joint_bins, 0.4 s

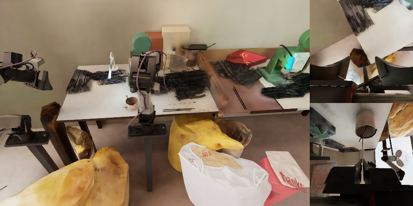R joints -14 76 54 -70 -33 88, 220 -241 154, 10 53 -84, -97 22 3, 3. L joints -9 45 44 -41 14 13, 226 240 186, 67 -36 -65, -47 -88 0, 87. Camera -640 -297 818, 73 -6 -68, -8 -100 0

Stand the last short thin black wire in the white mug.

144 120 114 151 116 151 0 128 128 128 128 128 128 254
